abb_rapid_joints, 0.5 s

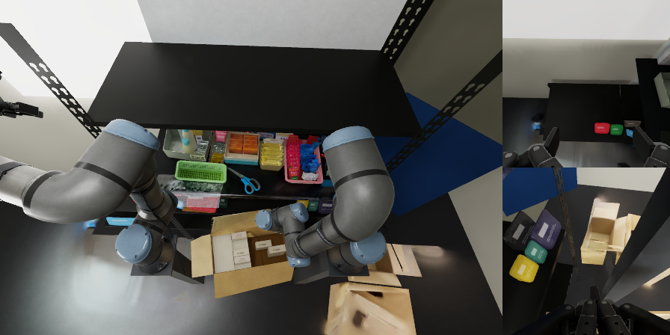R joints 4 -112 -146 -50 87 176, 136 -235 -98, 10 -61 -79, -99 -16 -1, 0. L joints -17 -81 -91 -89 63 71, 377 765 414, 48 0 -88, 0 -100 0, 88. Camera -174 17 1015, 51 -2 -86, 0 -100 2
T_ROB_R: MoveAbsJ [4.2,-111.7,-146.1,-49.8,86.9,176.1], vmax, fine, tool0;
T_ROB_R: g_MoveTo 0.0;
T_ROB_L: MoveAbsJ [-16.9,-80.9,-91.4,-88.9,62.7,70.9], vmax, fine, tool0;
T_ROB_L: g_MoveTo 87.6;

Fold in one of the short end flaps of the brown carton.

T_ROB_R: MoveAbsJ [4.4,-116.5,-143.1,-48.0,87.1,176.3], vmax, fine, tool0;
